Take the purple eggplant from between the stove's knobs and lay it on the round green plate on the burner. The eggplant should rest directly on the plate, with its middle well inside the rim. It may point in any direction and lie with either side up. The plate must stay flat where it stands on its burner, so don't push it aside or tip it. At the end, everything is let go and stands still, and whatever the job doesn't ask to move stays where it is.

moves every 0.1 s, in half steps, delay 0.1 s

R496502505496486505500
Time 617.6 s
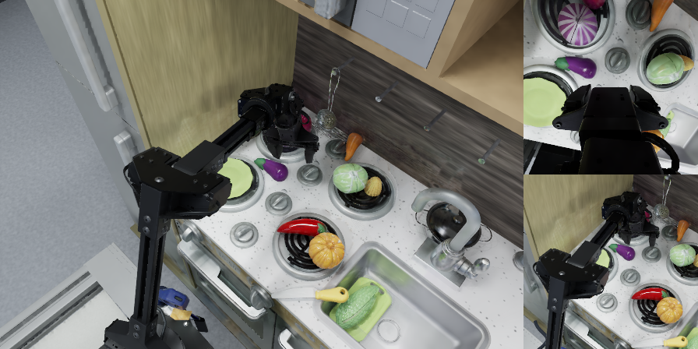C555 R520661374522597504407520531050

R492514507491472509500
R490518511490468511500
R486524511490468513500
R486534511490468513500
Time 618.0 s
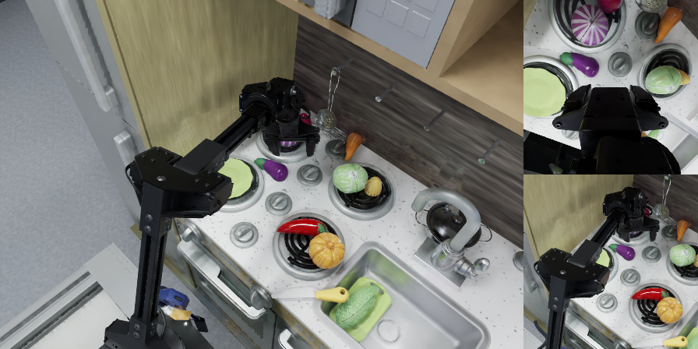C555 R520659375519598505402519511050

R484536510491468514500
R485538508491468515500
R488538507491466514500
R489540504493468514495
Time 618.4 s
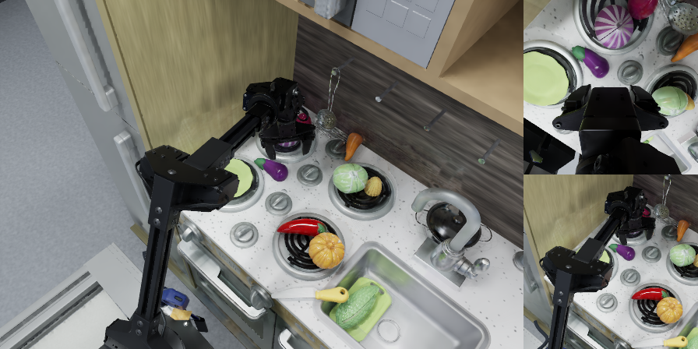C555 R517663377512599503402512485050

R492540503493468514500
R492538503494468508500
R495540502496468505500
R496532500498482504500
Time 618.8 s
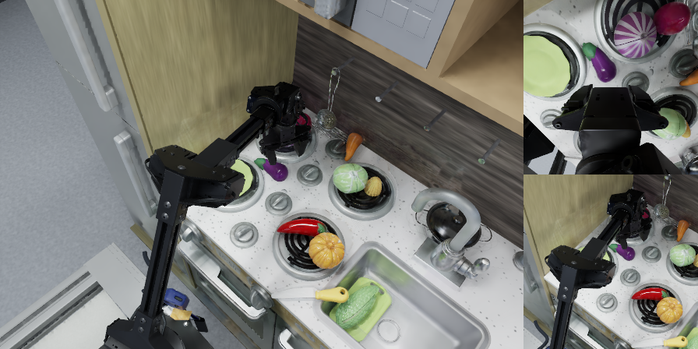C555 R516667378506600501408506461046

R496532500498484504500
R496530500498480504500
R496534500498480504500
R496532500498480504500
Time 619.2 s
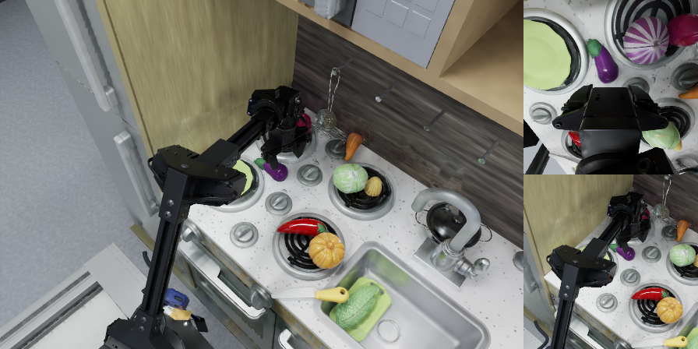C555 R516670378505600501415505447046

R494534499498480504500
R494536499498480504500
R495530497496486503500
R495524497
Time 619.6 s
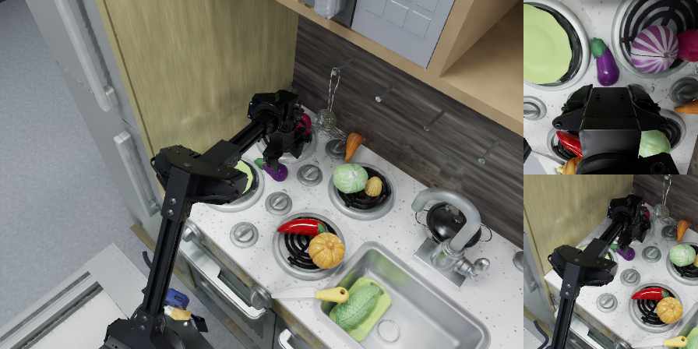C555 R516672379505600501424505436046

R495520497
R497518496
R497516496
R497514496
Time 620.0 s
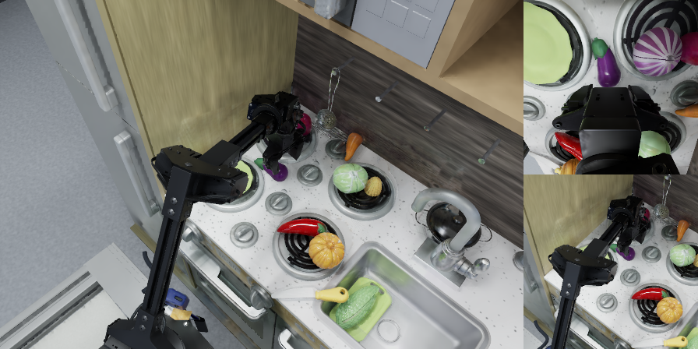C555 R516674379505600501424504435046

R498508499
R498504499
hold
hold
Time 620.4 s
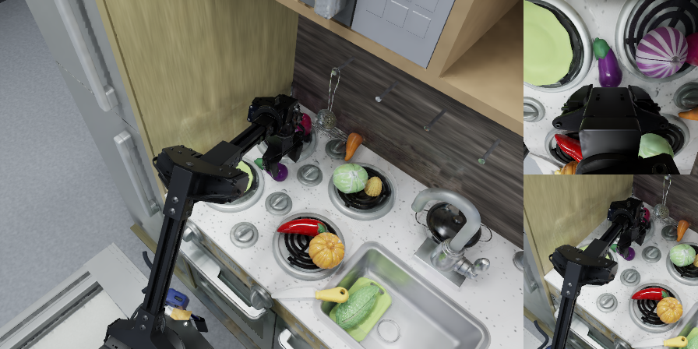C555 R516675378504600500424503435046

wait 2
R503512499
R503520499
R504518497
R502518496
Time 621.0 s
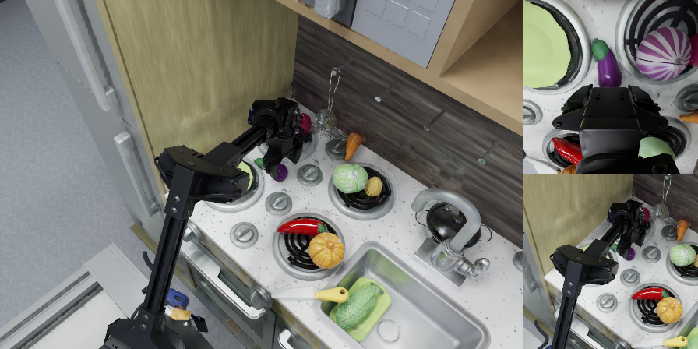C555 R516677379504600500425504434046

R503516499
R502518496
R502514496
R501512498
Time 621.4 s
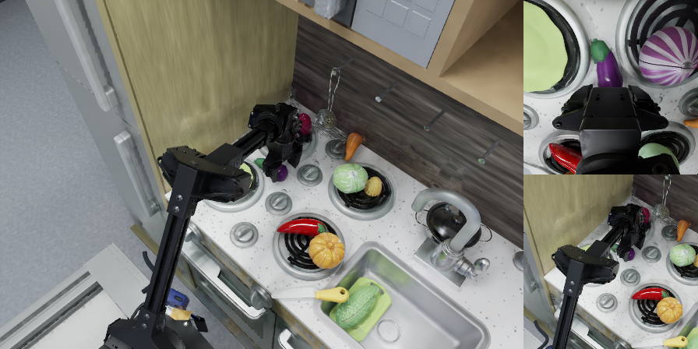C555 R516680378504600500425503434046

R503514499
R504510497
R501506498
hold
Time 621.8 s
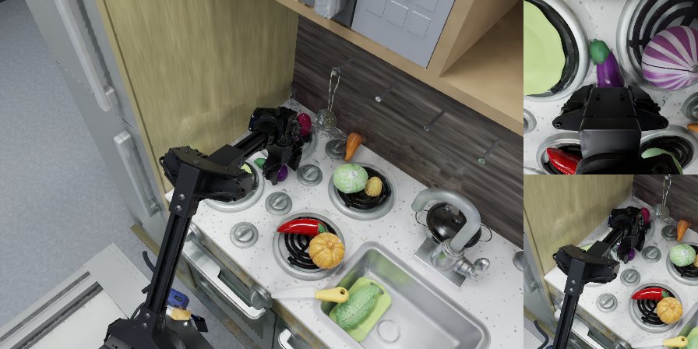C555 R516682378504600500425503434046

hold
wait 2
R503498499500502500460
R503498499502502501460
R501500498500500500464
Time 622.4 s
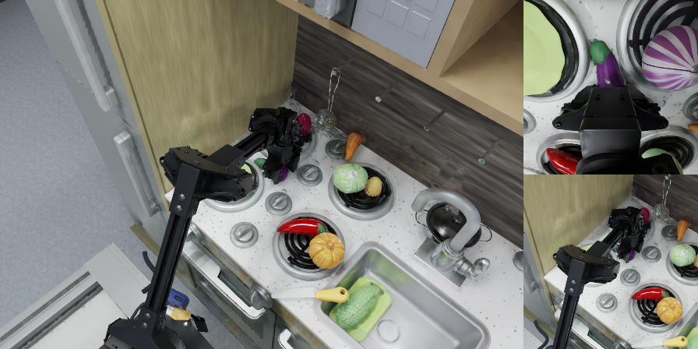C555 R516682378504600500425503434036

R503500499500500500466
R503500499500500500466
R501500498500500500466
R501470503
R499442506
R481426498
R463416485
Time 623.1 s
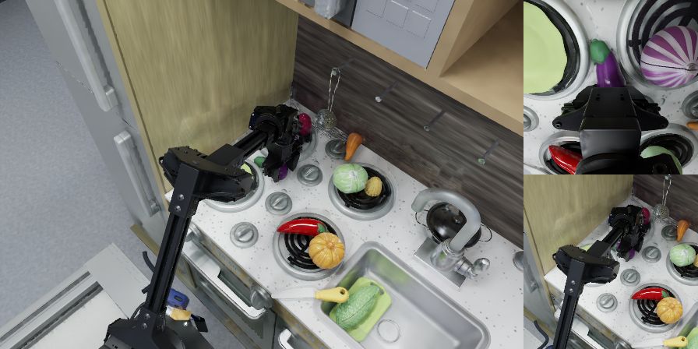C555 R516679378504600500424503435034

R469442490
R483472499
R493490501
R496494500
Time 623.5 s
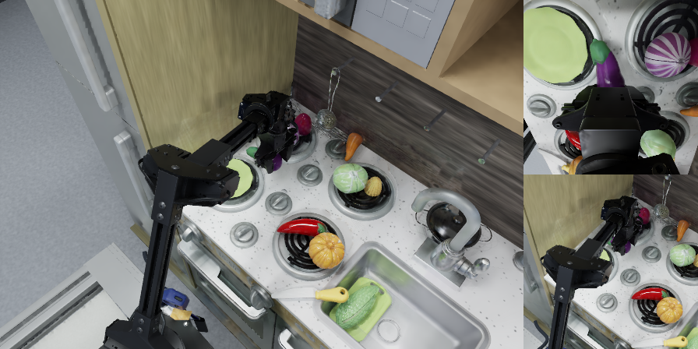C555 R512671377504600502425504433034

R496492500
R496494500
R497494501
R497496501
hold
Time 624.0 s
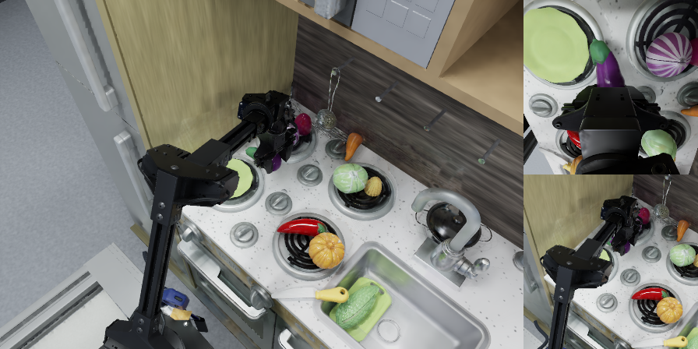C555 R512670377504600501425504434034

hold
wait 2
R480500491
R459500483
R445500481
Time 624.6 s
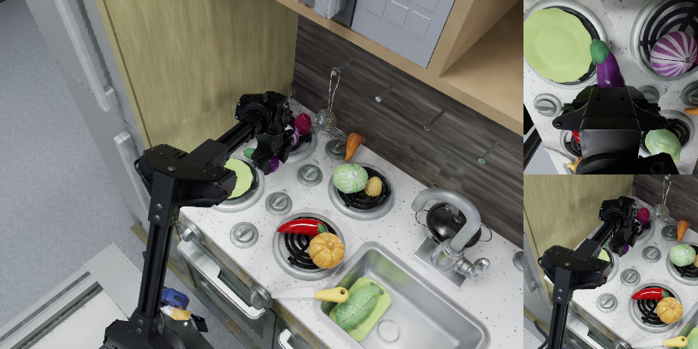C555 R509670374503600499425502434034

R443500484
R453500487
R469500495
R478508496
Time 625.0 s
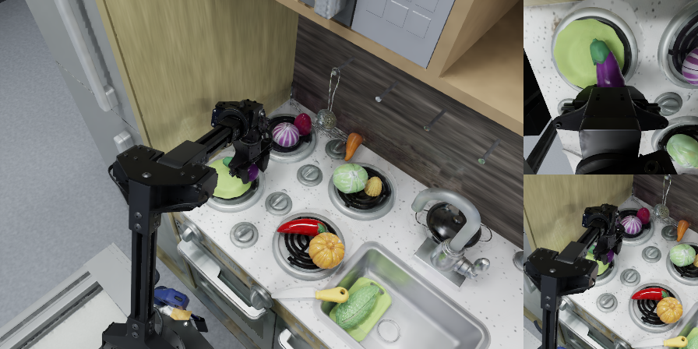C555 R500671370503600498425501434034

R484514497
R483516494
R487514499
R487512499
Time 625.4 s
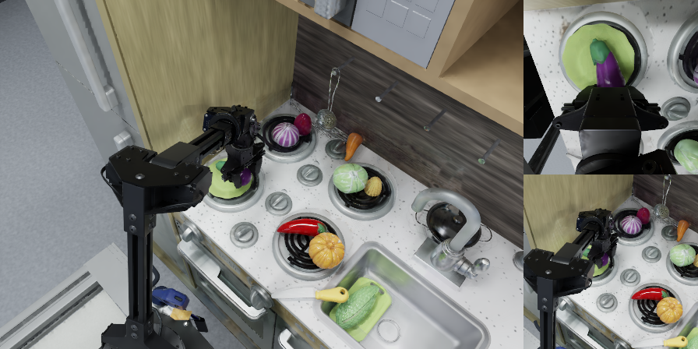C555 R496673369503600499425501434034

R490512498
R490512498
R489512499
R494508499
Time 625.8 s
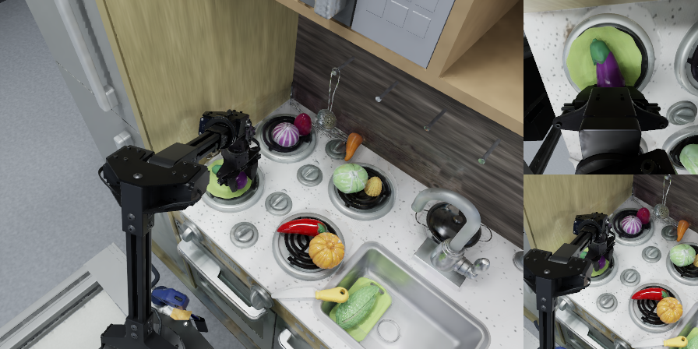C555 R494675369503600499425501434034

R496504500
hold
hold
hold
hold
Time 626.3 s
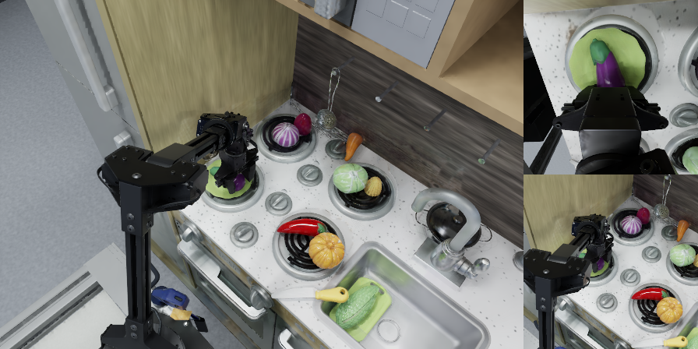C555 R494676368503600499426501433034

hold
hold
R500500500500500500517
R502498501500500500517
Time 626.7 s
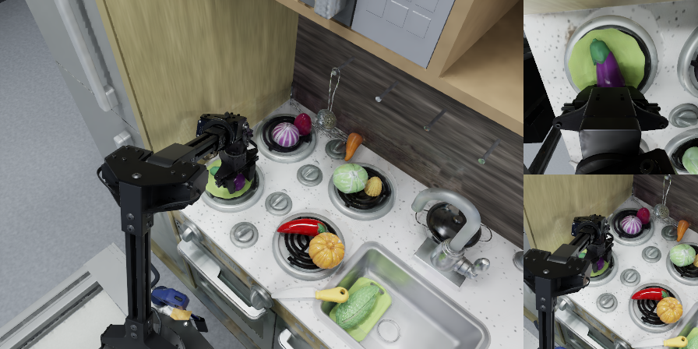C555 R494676368503600499425502433035

R500500500500500500514
hold
hold
hold
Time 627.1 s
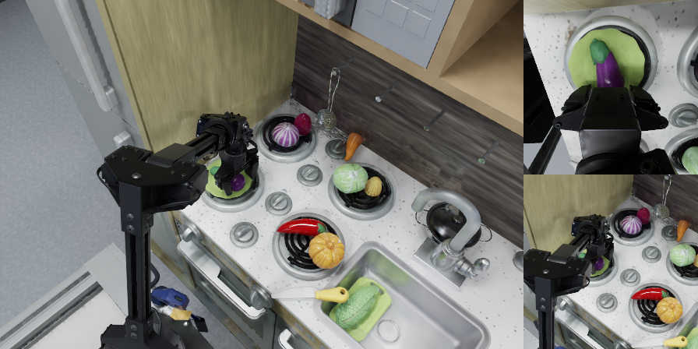C555 R494676368503600499425502433049

hold
R501476503
R501454503
R501416503
R501390503
R504422506
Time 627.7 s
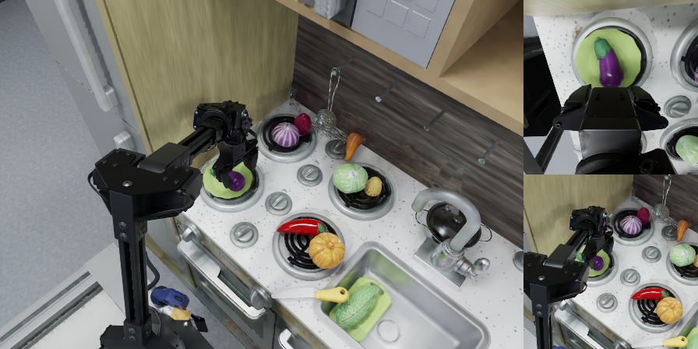C555 R493666368503600499426502433049

R504468506
R503496499
hold
hold
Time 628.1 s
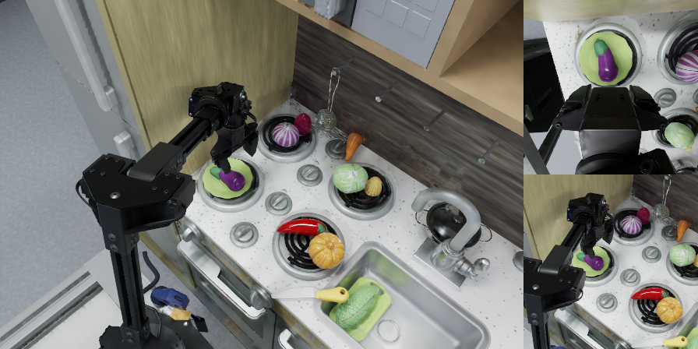C555 R494659369504600502426505433049

hold
hold
hold
hold
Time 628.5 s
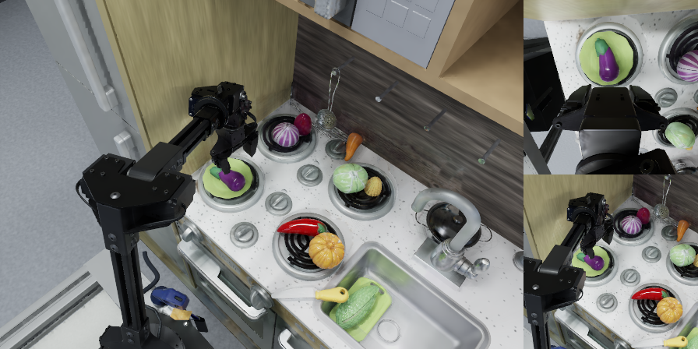C555 R493659369504600501426504433049

hold
hold
hold
hold
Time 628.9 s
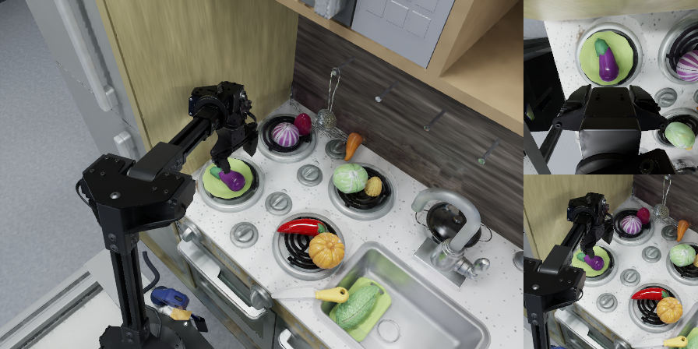C555 R493659369504600501426504433049

hold
hold
hold
hold
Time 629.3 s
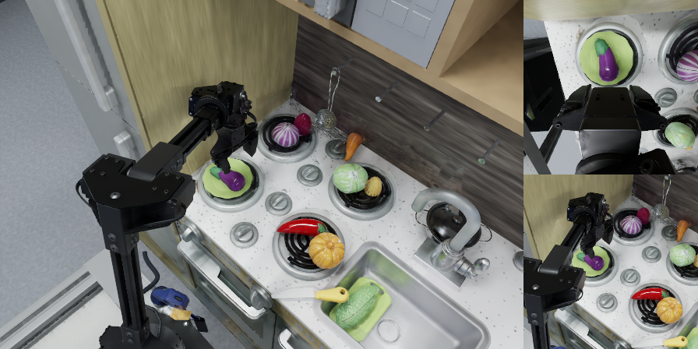C555 R493659369504600501426504433049

hold
hold
hold
hold
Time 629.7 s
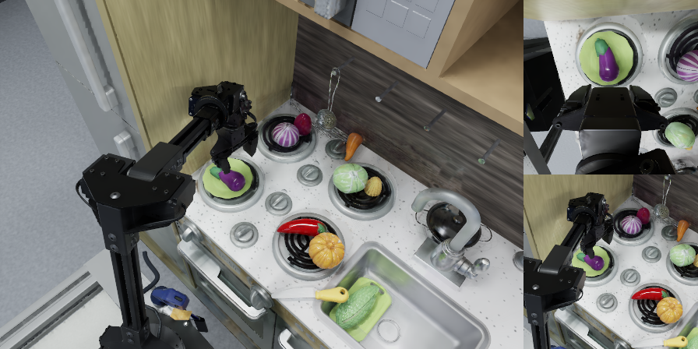C555 R493659369504600501426504433049

done
